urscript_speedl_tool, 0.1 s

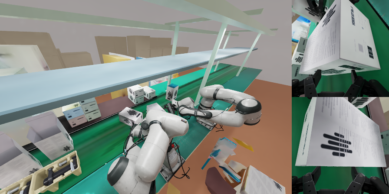R 220 735 845, -65 70 29, -35 -62 70, 71. L 76 737 772, 22 53 82, 29 77 -57, 71. Camera 790, 0 53 85, 100 -1 0

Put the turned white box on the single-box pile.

speedl(in_tool([0.036, 0.085, -0.065, -0.11, 0.04, -0.07]), a=5) # right
rq_move(54) # right
speedl(in_tool([0.028, -0.100, -0.050, 0.11, 0.00, 0.12]), a=5) # left
rq_move(54) # left
